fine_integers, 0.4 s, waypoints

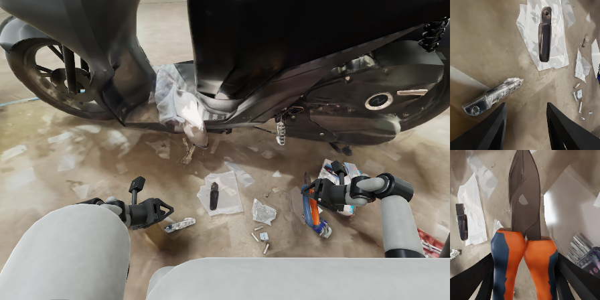R 469 -221 118, 45 51 -73, -10 -78 -61, 53. L 410 244 114, 45 -58 -67, -2 -76 65, 37. Base. Camera 63 60 752, 70 0 -72, 0 -100 0
46931,-22084,11786,-24425,3234,-5366,5331,41029,24425,11357,23765,1899,5770,3690,0,0,0

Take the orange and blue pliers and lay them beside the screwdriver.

46841,-14044,12755,-21270,2444,-4950,1302,40758,18689,12202,20967,1618,5221,3778,1,-7,1
